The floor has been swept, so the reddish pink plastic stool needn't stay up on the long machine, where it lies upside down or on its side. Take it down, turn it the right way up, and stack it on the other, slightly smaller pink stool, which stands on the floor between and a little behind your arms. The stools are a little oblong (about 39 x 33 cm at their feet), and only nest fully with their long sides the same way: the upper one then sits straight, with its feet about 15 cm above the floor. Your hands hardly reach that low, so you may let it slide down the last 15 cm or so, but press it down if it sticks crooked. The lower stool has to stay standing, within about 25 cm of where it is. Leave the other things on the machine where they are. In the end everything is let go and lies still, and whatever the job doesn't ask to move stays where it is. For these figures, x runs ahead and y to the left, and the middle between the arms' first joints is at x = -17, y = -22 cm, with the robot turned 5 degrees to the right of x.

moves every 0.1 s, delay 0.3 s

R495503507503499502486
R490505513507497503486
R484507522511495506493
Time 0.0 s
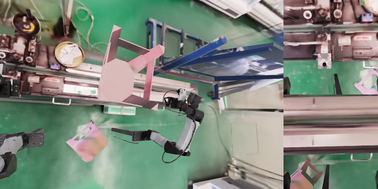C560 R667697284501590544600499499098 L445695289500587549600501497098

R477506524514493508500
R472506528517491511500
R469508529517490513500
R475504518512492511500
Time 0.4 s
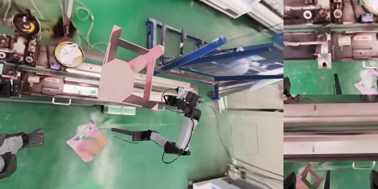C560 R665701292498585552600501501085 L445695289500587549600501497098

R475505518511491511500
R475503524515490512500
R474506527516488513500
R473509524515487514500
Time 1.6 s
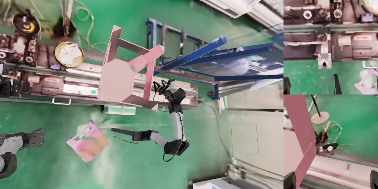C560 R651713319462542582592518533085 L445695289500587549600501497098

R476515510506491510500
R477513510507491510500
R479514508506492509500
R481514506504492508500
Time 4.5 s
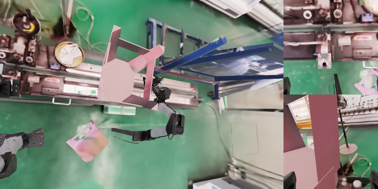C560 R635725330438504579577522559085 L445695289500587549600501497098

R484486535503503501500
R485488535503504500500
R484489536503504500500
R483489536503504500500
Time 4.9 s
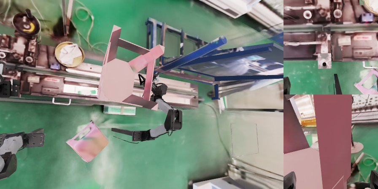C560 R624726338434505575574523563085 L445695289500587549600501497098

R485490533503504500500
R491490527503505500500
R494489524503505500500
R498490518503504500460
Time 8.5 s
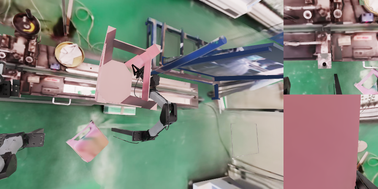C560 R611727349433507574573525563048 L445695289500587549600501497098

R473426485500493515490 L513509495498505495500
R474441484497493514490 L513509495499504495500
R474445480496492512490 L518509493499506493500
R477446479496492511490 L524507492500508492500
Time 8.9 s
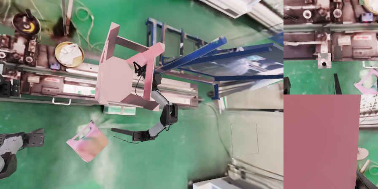C560 R608714350432500573571524566048 L446696289502588548600500497098

R480444479497493510490 L527507491501509491500
R479441473500492510490 L530508490501511489500
R478440466501490509490 L532509490501512488500
R477444461501488508490 L534509491501513488500
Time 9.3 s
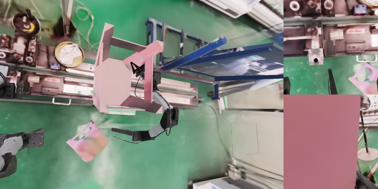C560 R598707344425501566564525572048 L451702286512590542599491491098

R483455469499491508490 L526504494503510491500
R484467466499490506490 L525503495503509491500
R485478463498489505490 L528504493503510490500
R485486458497489503490 L532507491501512488500
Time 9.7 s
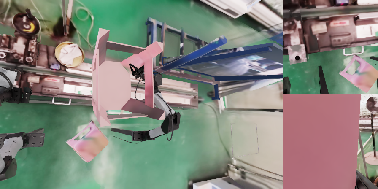C560 R592697336419497559557521579048 L458707283524589538597481484098

R489493466494492503490 L525503494502510491500
R488499463494491502490 L525503494502510491500
R488504462493491502490 L528504493503511490500
R487508458493491501490 L532507490502512488500
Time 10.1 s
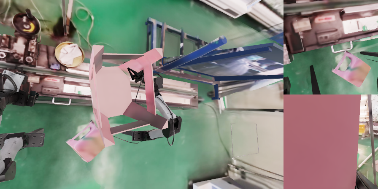C560 R586692326413495549548513587048 L465710281535588533593472477098

R490505468492493502490 L524502493502510490500
R490504467493492502490 L524502492502510490500
R490505465493493501490 L527503490502510489500
R487509460494492500490 L531507487501512487500
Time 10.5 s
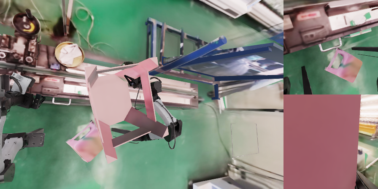C560 R581694315408496539539508592048 L472714278545585528588463470098

R490508468492494501490 L523502491502509490500
R488510468492493500490 L523501490502509489500
R488511467492494500490 L525502488502510488500
R485512463494494499490 L528505484501511486500
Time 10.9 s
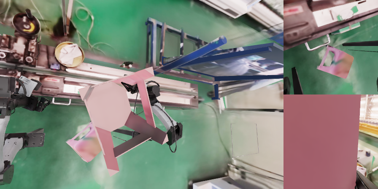C560 R576694304405496530530502595048 L479718275555581521581454464098

R489511472492495500490 L522501489502509489500
R488512474493495499490 L522500489502509488500
R486514473493495498490 L524501488502510487500
R482516467495494497490 L526504485501511486500
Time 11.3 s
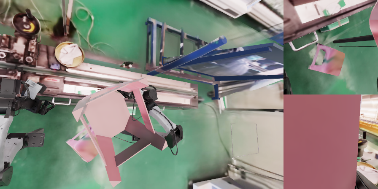C560 R570696293402497520520497598048 L485722271564576514574446460098

R487514474494496498490 L520500489502509488500
R487516475494497498490 L520499489502509488500
R486518475495497497490 L522500488502510487500
R482520469496495497490 L525503485501511485500
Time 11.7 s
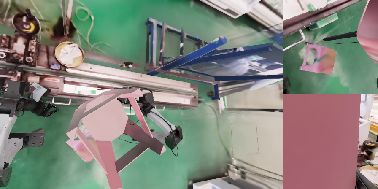C560 R564698283401499511511491599048 L490725268572570507565438456098

R487516477495497497490 L519500489501508488500
R488518477495497497490 L519500489500508488500
R488520475495497497490 L520501489500509487500
R485524468496496496490 L523505486499511485500
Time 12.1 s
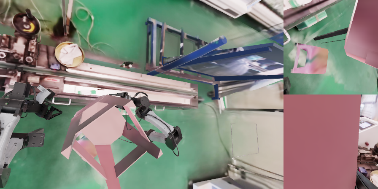C560 R558701273400500502502485599048 L496728264578562500555431453098

R489522476494498496490 L517502489499509488500
R489522476494497495490 L517501489499509487500
R489522475495497496490 L518501489501509486500
R487523472496497495490 L520504486500510485500
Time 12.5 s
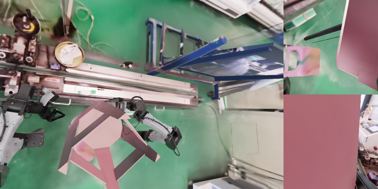C560 R554704264400501495495479598048 L501731261583555492544425451098

R489524477494498495490 L516501488499508487500
R490524481494498494490 L515500488499508487500
R491524486494499493490 L515501488499509487500
R490524488494500493490 L515502487499509487500
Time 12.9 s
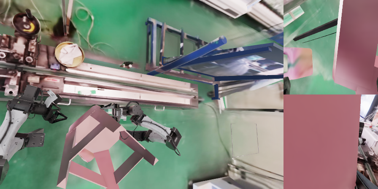C560 R549706254401502488488474596048 L505734257587546484533420449098

R491524490494500493490 L513500489500508488500
R492522494493500494490 L511497491500506489500
R494520499492501494490 L509497492501505490500
R496518501492502494490 L509498492500505491500
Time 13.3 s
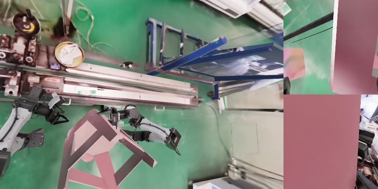C560 R547708248401504485484471594048 L509737254589538476522417449098

R497516502491502495490 L508498492500505491500
R497515501491502495490 L508498492500505491500
R497515501491501495490 L508498492500505491500
R497514501491501495490 L506497494500503492500
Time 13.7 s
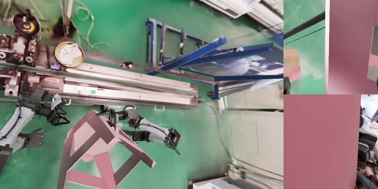C560 R546709248401505484484470594048 L511738252590533472515415449098

R498514501491501495490 L504496496500502494500
R498514501491501495490 L503494497501501495500
R497514500491501495490 L503494497501501496500
R497514501491501495490 L503494497500501496500
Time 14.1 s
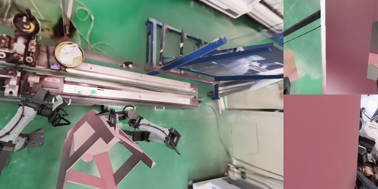C560 R546709248401505485484470594048 L512739251591529469510415449098

R498514501491501495490 L503494497500501496500
R498514501491501495490 L502494498501501496500
R498514501491501495490 L502494498501501496500
R498514501491501495490 L502494498501501496500
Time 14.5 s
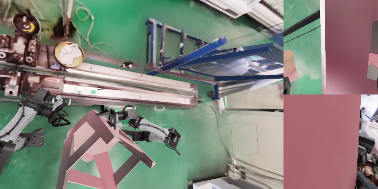C560 R546709248401505485484470594048 L512739251591529469510414449098

R498514501491501495490 L502494498501501496500
R498513501491501496490 L502493498501501496500
R498510500492501497490 L502494498501501496500
R499507499494500498490 L502494498501501496500
R500504498496500499490 L502495498501501497500
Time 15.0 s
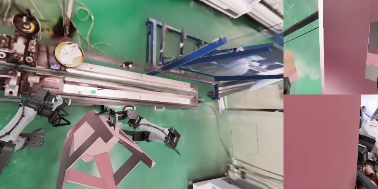C560 R546711248401507485484473595048 L512739251591529469510414449098

R501504498496500499490 L502495498501501497500
R501504498497500499490 L502496498501501497500
R501503498497499499490 L501496498501501497500
R501503498496499499490 L501496499501501497500
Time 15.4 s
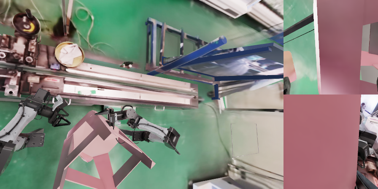C560 R545712249401508486485475596048 L513738251591528469509414450098

R501503498497499499490 L501496499501501497500
R501503498497499499490 L501496499
R501503498497499499490 L501496499
R501503498497499499490 L501496499
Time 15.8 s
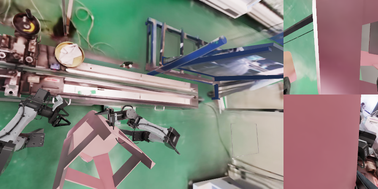C560 R545712249401508486485475596048 L513738251591527469508415449098

R501503498497499499490 L501496499
R501503498497499499490 L501496499
R501503498497499499490 L501496499
R501503498 L501497499
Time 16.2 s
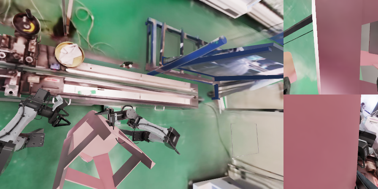C560 R545712249401508486485475596048 L513738251591527469508415449098

R501503498 L501498500
R501502498
R501502498
R501502498
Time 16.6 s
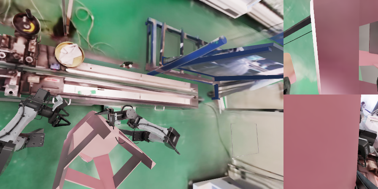C560 R545712249401508486485477596048 L513738250591526469507415448098

R501502498 L507501495499501501500
R501502498 L513502491
R500501498 L516502487495500503500
R500500499 L514502487490498505500
L509504491488497506500
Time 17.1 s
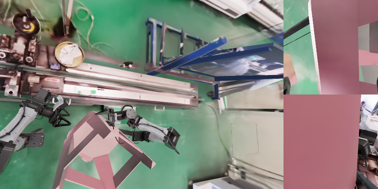C560 R546713249401508486485478596048 L515738250591525468503417444098

L507506494488496507500
L507506496492497506500
L507505497495497505500
L507505498496497504500
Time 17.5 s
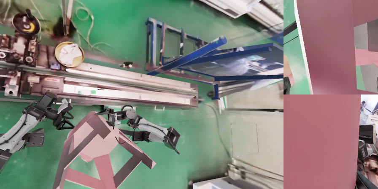C560 R546713249401508486484478596048 L519738246591524465503414448098

L507504498497497504500
L507504498497497504500
L505504499497496504500
L502503501498496504500
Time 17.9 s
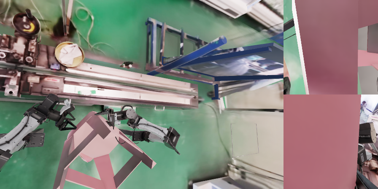C560 R546713248401508485484478596048 L522739244590524464504413451098

L500502502499496503500
L500501503500497502500
L500502503501498502500
L500501503501498502500
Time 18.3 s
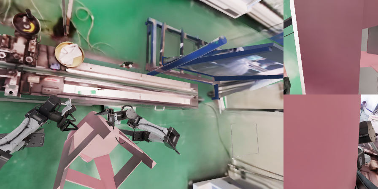C560 R546713248401508485484478596048 L523740243590525464506412453098

L501501503502498501500
L501501503502498501500
L501501503502498501500
L501501503502498501500
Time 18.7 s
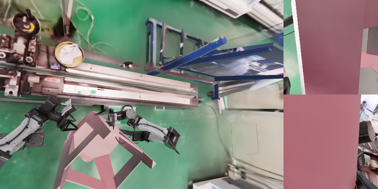C560 R546713248401508485484478596048 L523740243590525464506411454098

L500501503502498501500
L500501503502498501500
L500501503502498501500
L500501503502498501500
L501501503502498501500
L500501503
L500501502
hold
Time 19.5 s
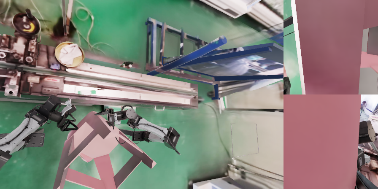C560 R546713248401508485484478596048 L523740243590526464507412454098

hold
L507503497
L513505492
L514506491497498503500
L511508494494497505500
